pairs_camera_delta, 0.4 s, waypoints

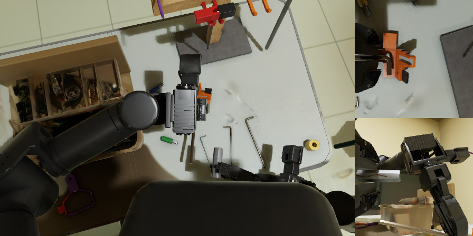R 99 121 647, -91 -38 -15, -23 17 96, 21. L 53 -30 795, 16 -6 99, 99 4 -15, 9. Camera 780, 0 -23 -97

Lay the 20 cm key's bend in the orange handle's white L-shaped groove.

R: rotation rx=-0.1 ry=-0.1 rz=+0.0 grip=-21 | L: position x=+0 y=+3 z=+9 rotation rx=+1.3 ry=-0.8 rz=+0.8 grip=-9
